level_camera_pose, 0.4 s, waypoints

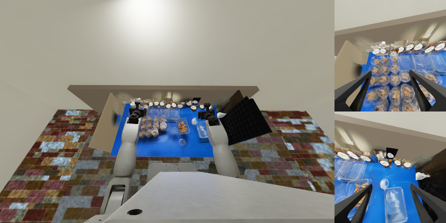R 339 738 426, 8 65 76, 99 -15 2, 89. L -246 717 441, -9 61 79, 99 16 -1, 89. Base. Camera 1058, 0 86 50, 100 0 0
R585684356508565576599485502089 L438679360491561579599516499089 B500500500

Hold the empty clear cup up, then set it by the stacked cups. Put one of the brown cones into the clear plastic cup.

R585696356 L438692360491561579599516499089
